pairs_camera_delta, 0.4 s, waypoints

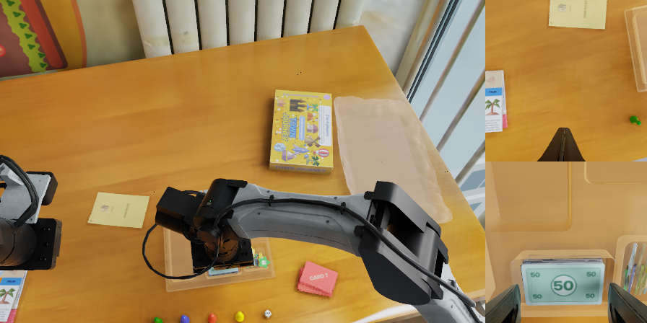R -38 187 834, -2 47 88, 99 -11 8, 59. L -294 126 656, 1 22 97, 100 2 -1, 0. Camera 835, 0 -56 -83

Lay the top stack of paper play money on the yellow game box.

R: position x=-2 y=+2 z=+4 rotation rx=-0.3 ry=-0.5 rz=-0.5 grip=+1 | L: position x=+0 y=+0 z=+0 rotation rx=+0.0 ry=+0.0 rz=+0.0
